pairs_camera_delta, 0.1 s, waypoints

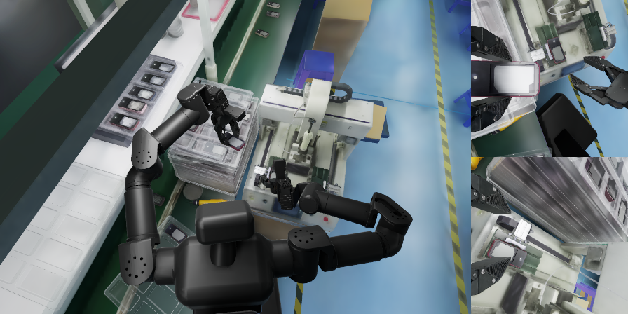R 174 82 1217, -10 -25 96, 99 -16 7, 66. L -15 -73 1140, 29 66 69, -62 68 -39, 54. Camera 1350, -1 -50 -87

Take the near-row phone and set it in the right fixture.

R: position x=-5 y=-6 z=-38 rotation rx=+0.3 ry=-2.8 rz=-5.0 grip=+1 | L: position x=+32 y=+18 z=-11 rotation rx=-1.3 ry=+4.1 rz=+2.4 grip=-14
